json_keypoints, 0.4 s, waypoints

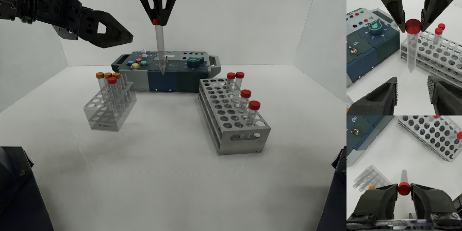R 286 42 257, -2 -2 -100, -77 -64 2, 19. L 236 109 237, 58 -70 -41, -77 -63 -1, 31. Camera -117 8 313, 80 2 -60, 1 -100 -2
{"right": {"points": [287.6, 44.0, 377.1, 300.8, 54.5, 256.6, 270.6, 29.3, 257.5]}, "left": {"points": [166.6, 193.4, 286.8, 216.2, 92.9, 236.9, 255.8, 125.3, 237.2]}}

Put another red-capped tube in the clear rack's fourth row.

{"right": {"points": [282.3, 58.9, 381.9, 291.9, 67.4, 261.9, 271.6, 50.3, 262.0]}, "left": {"points": [174.9, 187.1, 284.4, 224.5, 87.1, 233.4, 264.2, 120.1, 233.5]}}
